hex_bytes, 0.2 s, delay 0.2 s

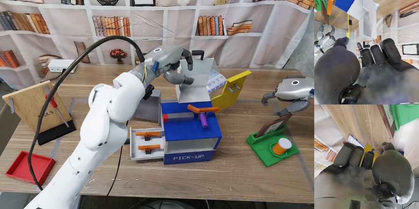R 423 585 452, -1 98 18, 55 16 -82, 32, tips -56 -136 238, -53 -176 237, -21 -135 138, -1 -137 134, 13 -143 127. L 99 414 450, 58 79 20, -4 -22 97, 29, tips -64 146 218, -64 185 218, -33 154 123, -15 157 118, 1 164 112. Camera 789, 0 78 63, 100 0 0

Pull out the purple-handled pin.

72875B74282C87F6E0A3D8008008008008008008008008008008008008008008008B870A8D98A38B676FAB9800800800800800800800800800800800800800800800
